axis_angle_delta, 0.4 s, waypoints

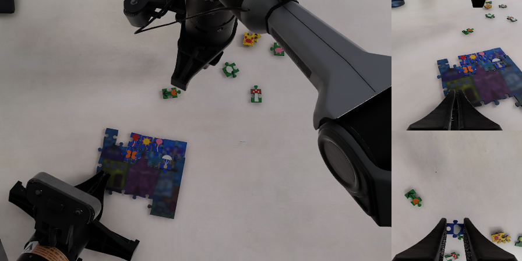R 382 -67 44, 0 0 -100, 89 -45 0, 18. L 214 64 12, 78 -38 -50, -44 -90 -1, 1. Camera 19 -10 831, 31 -6 -95, -1 -100 6

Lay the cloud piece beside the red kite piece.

right position: -4.4 4.9 0.0; rotation: -0.02 -0.14 0.99 5.0; gripper: 1.3
left position: -0.1 0.1 -0.2; rotation: 0.62 0.70 -0.36 0.7; gripper: 0.1
